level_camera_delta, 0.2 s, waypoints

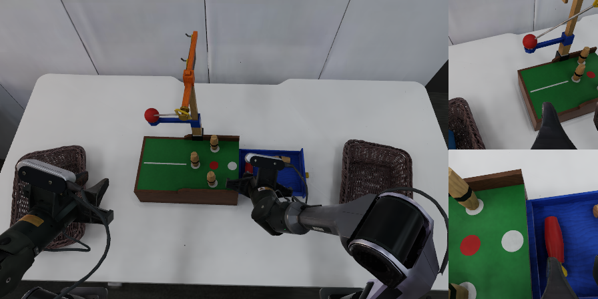R 87 775 342, -6 71 70, 98 16 -8, 34. L -249 564 238, 26 53 81, 95 0 -31, 37. Camera 884, 1 88 48, 100 -1 0

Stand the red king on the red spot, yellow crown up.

R499505506500500500499 L500500500500500500501
